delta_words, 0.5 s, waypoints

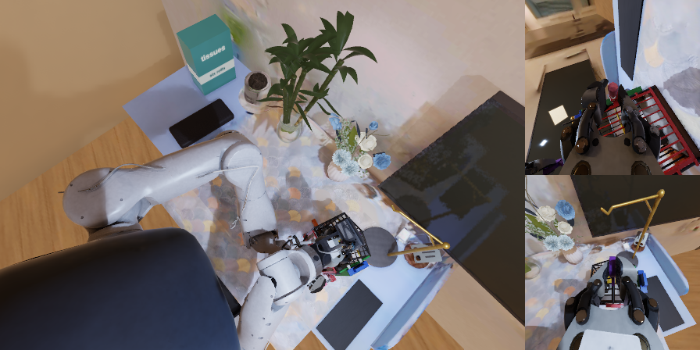R 245 707 97, 84 34 41, 44 0 -90, 11. L 182 908 -27, 76 33 -56, -15 93 34, 16. Camera 1020, 0 93 36, 100 0 0

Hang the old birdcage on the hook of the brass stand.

R right 0 close 11 L right 11 up 1 away 6 tipaway 0 close 16
